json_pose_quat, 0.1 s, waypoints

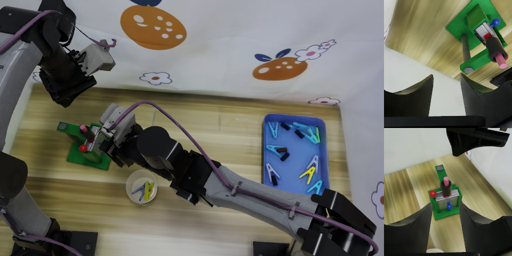R 231 159 226, 43 88 -20, 90 -44 0, 41. L 340 288 202, 7 0 -100, -82 -57 -5, 41. Camera 8 -34 862, 37 1 -93, 5 -100 1
{"right": {"position": [0.231, 0.159, 0.226], "rotation": [0.335, -0.656, -0.411, -0.537], "gripper": 0.041}, "left": {"position": [0.340, 0.288, 0.202], "rotation": [0.014, -0.885, 0.465, -0.030], "gripper": 0.041}}

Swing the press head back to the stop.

{"done": true}
